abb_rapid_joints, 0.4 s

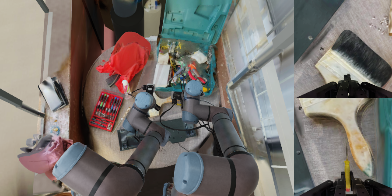R joints 78 -72 121 -139 -89 90, 505 -176 16, -1 0 -100, 98 -18 0, 11. L joints 56 -72 124 -157 -91 6, 517 7 35, 20 -17 -96, 64 76 0, 0. Camera 206 60 1223, 28 -2 -96, -5 -100 1
T_ROB_R: MoveAbsJ [78.5,-72.3,120.8,-138.6,-89.5,89.6], vmax, fine, tool0;
T_ROB_R: g_MoveTo 11.4;
T_ROB_L: MoveAbsJ [55.6,-71.7,123.6,-156.8,-91.3,6.0], vmax, fine, tool0;
T_ROB_L: g_MoveTo 0.0;

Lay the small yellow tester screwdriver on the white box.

T_ROB_R: MoveAbsJ [76.9,-72.8,121.5,-138.7,-89.5,88.0], vmax, fine, tool0;
T_ROB_R: g_MoveTo 0.1;
T_ROB_L: MoveAbsJ [55.6,-71.6,123.6,-157.0,-91.3,6.0], vmax, fine, tool0;
